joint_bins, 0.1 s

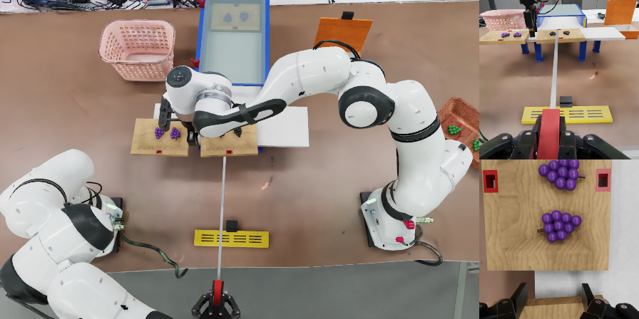R joints 42 46 38 -80 -29 116 -3, 249 155 151, 0 -1 -100, 100 -4 0, 66. L joints -144 39 3 -88 37 77 -144, -264 71 197, 88 -3 -47, -4 -100 -1, 21. Camera -304 -4 1267, 38 1 -93, -2 -100 -1

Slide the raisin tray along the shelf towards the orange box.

128 128 128 128 128 128 128 191 128 128 128 128 128 128 128 0
